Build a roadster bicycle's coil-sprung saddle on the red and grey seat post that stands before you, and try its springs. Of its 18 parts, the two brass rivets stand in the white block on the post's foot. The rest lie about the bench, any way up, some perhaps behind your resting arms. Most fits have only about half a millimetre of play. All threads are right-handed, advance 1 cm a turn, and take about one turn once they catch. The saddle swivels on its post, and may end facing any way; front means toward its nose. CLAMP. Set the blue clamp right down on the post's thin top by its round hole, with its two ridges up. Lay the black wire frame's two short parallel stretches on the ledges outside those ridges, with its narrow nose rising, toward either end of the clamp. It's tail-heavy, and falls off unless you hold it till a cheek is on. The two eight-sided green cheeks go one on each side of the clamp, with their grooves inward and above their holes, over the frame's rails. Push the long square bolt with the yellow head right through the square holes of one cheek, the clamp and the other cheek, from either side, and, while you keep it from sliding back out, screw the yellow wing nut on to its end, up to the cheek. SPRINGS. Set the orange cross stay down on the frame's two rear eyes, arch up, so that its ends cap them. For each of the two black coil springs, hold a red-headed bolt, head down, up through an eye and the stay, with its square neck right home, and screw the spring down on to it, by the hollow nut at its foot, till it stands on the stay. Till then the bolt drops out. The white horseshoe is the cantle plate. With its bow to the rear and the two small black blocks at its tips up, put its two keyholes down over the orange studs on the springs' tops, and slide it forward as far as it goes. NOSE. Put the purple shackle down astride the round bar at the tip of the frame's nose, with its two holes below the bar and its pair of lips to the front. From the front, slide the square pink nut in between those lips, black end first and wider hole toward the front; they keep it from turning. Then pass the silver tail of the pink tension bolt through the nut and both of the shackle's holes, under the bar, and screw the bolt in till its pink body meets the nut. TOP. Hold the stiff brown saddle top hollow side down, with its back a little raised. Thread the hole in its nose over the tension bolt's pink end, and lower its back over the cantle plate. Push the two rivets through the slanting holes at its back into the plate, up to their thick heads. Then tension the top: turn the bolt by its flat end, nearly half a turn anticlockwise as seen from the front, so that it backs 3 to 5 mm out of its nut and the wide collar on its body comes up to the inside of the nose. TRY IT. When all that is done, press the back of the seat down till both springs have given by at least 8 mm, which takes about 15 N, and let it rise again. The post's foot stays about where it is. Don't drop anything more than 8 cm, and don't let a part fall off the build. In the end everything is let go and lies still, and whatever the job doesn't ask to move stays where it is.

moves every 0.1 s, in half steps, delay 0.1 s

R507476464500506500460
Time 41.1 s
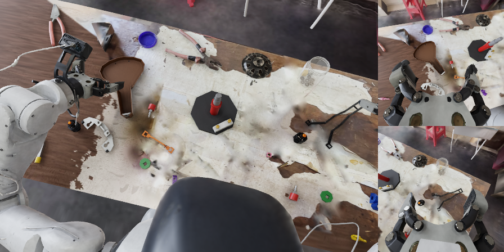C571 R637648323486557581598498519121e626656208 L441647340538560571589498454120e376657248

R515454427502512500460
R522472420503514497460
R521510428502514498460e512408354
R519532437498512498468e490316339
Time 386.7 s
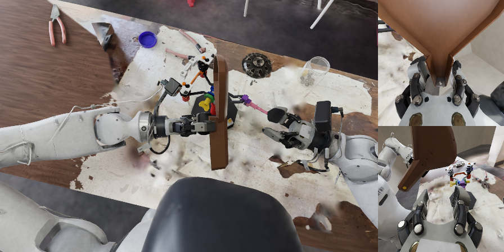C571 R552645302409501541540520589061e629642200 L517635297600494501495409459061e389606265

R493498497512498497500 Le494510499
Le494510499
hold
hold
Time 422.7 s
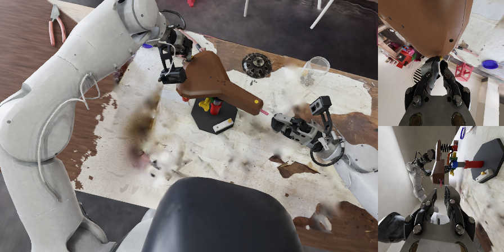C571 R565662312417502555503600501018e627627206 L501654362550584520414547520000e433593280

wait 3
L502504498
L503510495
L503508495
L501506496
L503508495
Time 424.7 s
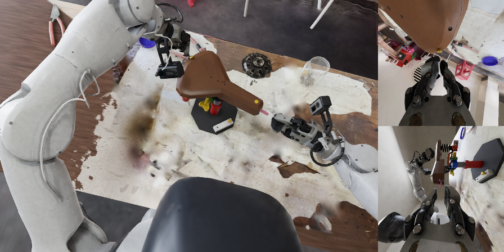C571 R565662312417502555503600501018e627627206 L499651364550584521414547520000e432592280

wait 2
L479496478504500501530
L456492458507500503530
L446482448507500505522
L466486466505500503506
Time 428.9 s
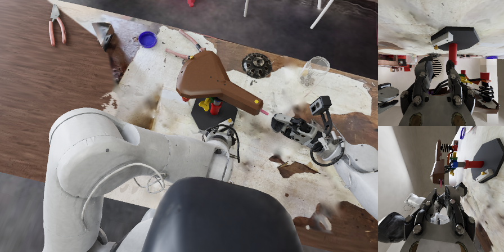C571 R565662312417502555503600501018e627627206 L531693313525573564405504532030e464586268

L516514517
L515514521503498503500e509526521
L515514521505498503500e509530521
L516514515
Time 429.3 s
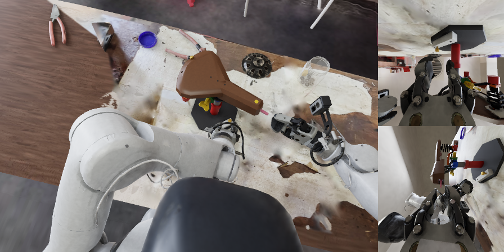C571 R565662312417502555503600501018e627627206 L534695316523572566405501532030e468590270

L513510512
L508508510502500502500
L506506509
L506506509
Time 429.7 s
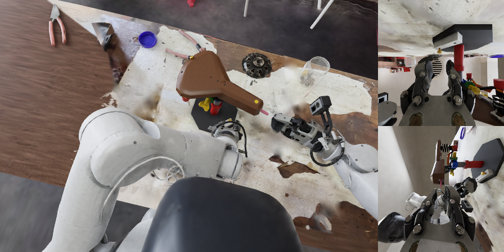C571 R565662312417502555503600501018e627627206 L536697318523571567405501532030e470594272

L506504511e499516513
L506506511502500502500e499516513
L505504505
L502500502
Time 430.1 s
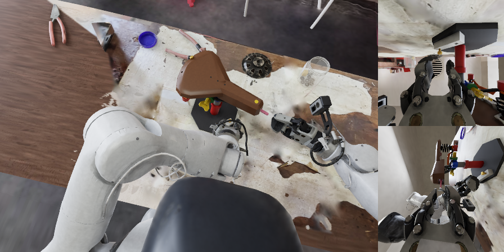C571 R565662312417502555503600501018e627627206 L537699320523570567405500532030e471596274

hold
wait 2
L504510507500504500500
L505520513500506500500
L501526514500504500500
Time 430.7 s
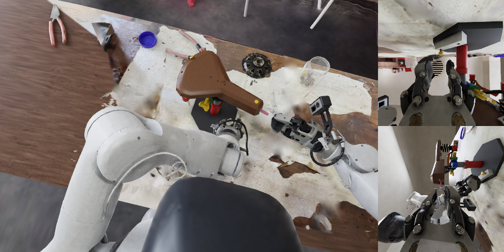C571 R565662312417502555503600501018e627627206 L538700321524570567406500534030e471597274

L502522510500504500500
L501514506e491518516
L501510506e489516517
L502510508
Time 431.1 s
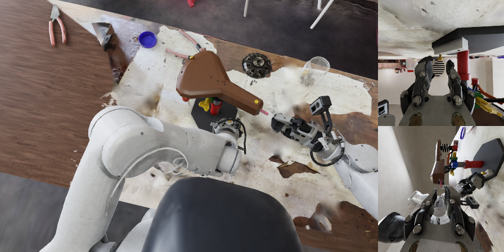C571 R565662312417502555503600501018e627627206 L539703323526570567407499537030e471600276

L504510507
L502510510
L504510507
L501506506
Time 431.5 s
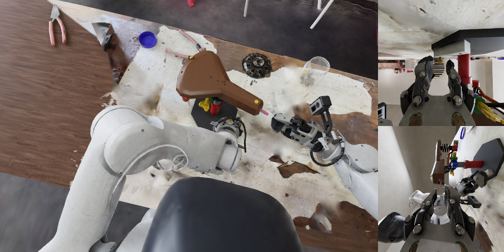C571 R565662312417502555503600501018e627627206 L539705325526570567407500536030e471602278

L500504502500502500470e491508508
L500502500500502500470e491506508
L498502498498500498483
L500502498500500500489
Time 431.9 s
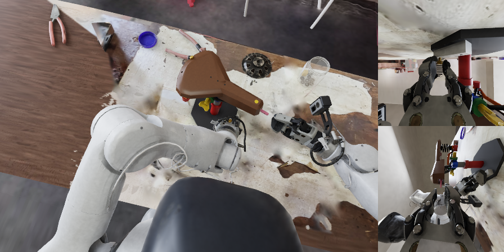C571 R565662312417502555503600501018e627627206 L540705325526570567407500537012e470603279

L500502498500500500489
L500502498500500500489
hold
hold
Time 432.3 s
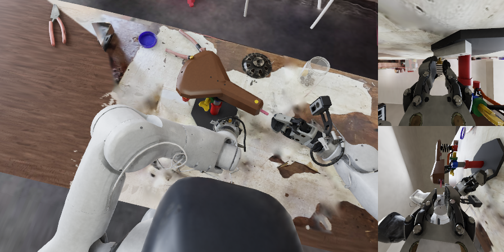C571 R565662312417502555503600501018e627627206 L540705325526570567407500537012e470603279

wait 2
L500488498
L500474498
L494460493
L491454486500498498490
L469444460497494495490
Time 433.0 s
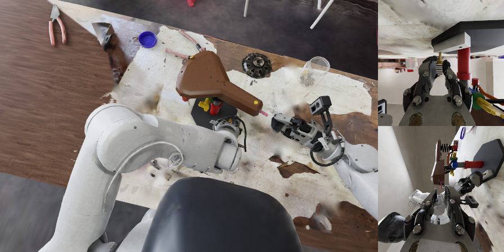C571 R565662312417502555503600501018e627627206 L538701324526571566407500537012e467599278

L454434438496492491490
L440428439496490491490e441424464
L434424449496490489490e435422455
L426416479496488489490
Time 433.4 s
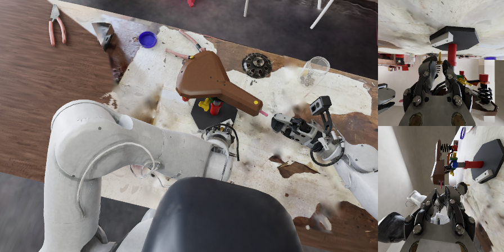C571 R565662312417502555503600501018e627627206 L528690312525573564405507529012e456589274

L420418499495488487490
L417418514495486487490
L414422519493486487490e384462447
L415418524493486487490e386470437
